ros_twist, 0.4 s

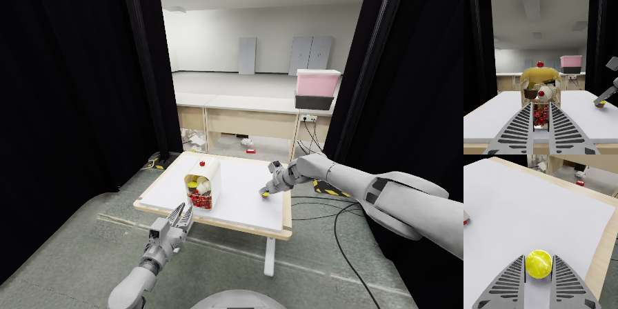R 621 -147 41, 57 22 -79, 36 -93 0, 52. L 423 204 135, 97 -23 -4, -23 -97 -1, 28. Base. Camera -119 27 684, 87 0 -50, 0 -100 0

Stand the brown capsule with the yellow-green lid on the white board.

right_twist: {linear: {x: 0.001, y: -0.003, z: 0.002}, angular: {x: 0.00, y: 0.00, z: 0.00}}
right_gripper: {position: 0.072}
left_twist: {linear: {x: 0.000, y: 0.000, z: 0.000}, angular: {x: 0.00, y: 0.00, z: 0.00}}
left_gripper: {position: 0.030}
cmd_vel: {linear: {x: 0.000, y: 0.000}, angular: {z: 0.000}}
